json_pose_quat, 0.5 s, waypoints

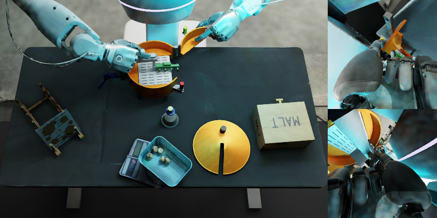R 288 -51 210, -51 50 -70, -74 -67 6, 13, tips -43 -86 196, -41 -106 196, -24 -78 97, -3 -79 92, 16 -86 82. L 145 159 120, -9 -76 -65, 99 -16 4, 37, tips -47 75 195, -46 121 196, -24 80 99, -4 81 93, 15 86 83. Camera 988 7 1223, -43 1 -91, 2 100 0
{"right": {"position": [0.288, -0.051, 0.210], "rotation": [0.130, -0.839, 0.384, 0.363], "gripper": 0.013, "thumb": [-0.043, -0.086, 0.196], "index": [-0.041, -0.106, 0.196], "middle": [-0.024, -0.078, 0.097], "ring": [-0.003, -0.079, 0.092], "little": [0.016, -0.086, 0.082]}, "left": {"position": [0.145, 0.159, 0.120], "rotation": [0.287, 0.696, 0.583, -0.307], "gripper": 0.037, "thumb": [-0.047, 0.075, 0.195], "index": [-0.046, 0.121, 0.196], "middle": [-0.024, 0.080, 0.099], "ring": [-0.004, 0.081, 0.093], "little": [0.015, 0.086, 0.083]}}

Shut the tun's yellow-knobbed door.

{"right": {"gripper": 0.007, "thumb": [-0.043, -0.085, 0.196]}, "left": {"position": [0.237, 0.188, 0.119], "rotation": [0.183, 0.784, 0.516, -0.293], "gripper": 0.040, "thumb": [-0.047, 0.076, 0.195]}}
